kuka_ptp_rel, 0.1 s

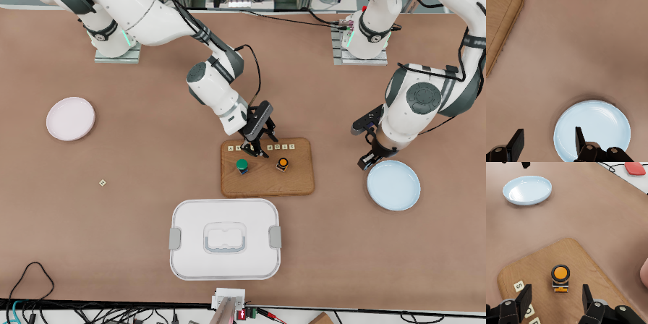R joints 39 42 16 -102 11 187 -25, 503 125 149, 35 61 -71, 87 -50 0, 62. L joints 8 9 -17 -129 12 141 127, 553 444 170, 9 6 -99, -56 83 0, 62. Camera 845 54 1082, -30 -2 -95, -2 100 -1

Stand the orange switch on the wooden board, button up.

END
